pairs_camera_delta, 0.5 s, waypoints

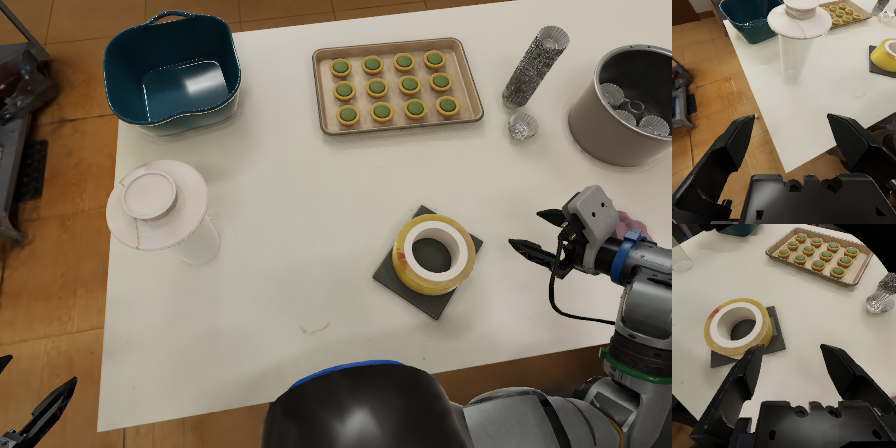R 294 8 575, -53 -30 79, 76 -59 28, 66. L -338 169 427, 23 -50 83, 96 24 -12, 82. Camera 652, 0 -38 -92

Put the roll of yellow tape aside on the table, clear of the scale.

R: position x=-112 y=+40 z=-14 rotation rx=-3.1 ry=-0.1 rz=-24.7 grip=-11
